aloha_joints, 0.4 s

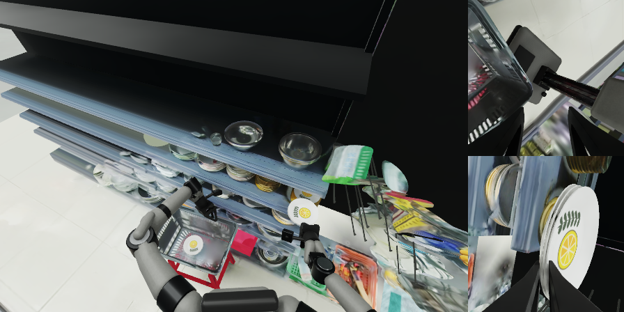R joints -97 118 -110 -148 -10 29 -12, 309 -297 117, 82 -9 -56, 55 -9 83, 7. L joints -77 39 -67 -85 44 71 -76, 408 106 36, -37 -47 -80, -65 -49 59, 39. Camera -98 -1 996, 69 -1 -72, -4 -100 -3
[-1.341, 0.685, -1.164, -1.480, 0.766, 1.236, -1.326, 0.44, -1.687, 2.059, -1.923, -2.591, -0.172, 0.500, -0.204, 0.08]

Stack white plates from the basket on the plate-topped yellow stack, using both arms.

[-1.356, 0.681, -1.189, -1.467, 0.798, 1.223, -1.306, 0.45, -1.782, 2.061, -1.916, -2.550, -0.120, 0.550, -0.296, 0.00]
